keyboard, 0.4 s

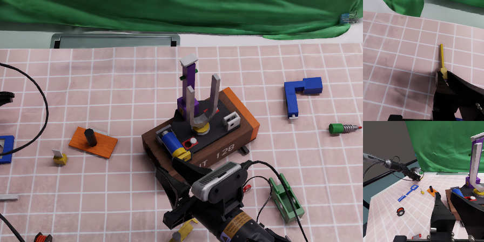R -19 706 310, -69 13 71, 71 32 63, 31. L -415 841 525, -10 83 54, 98 0 19, 12. Camera 861, 0 87 49, 100 0 0

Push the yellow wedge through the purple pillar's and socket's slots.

R> d13 f17 w3 i2 e2 l6 z26 L> d2 r13 s1 x12
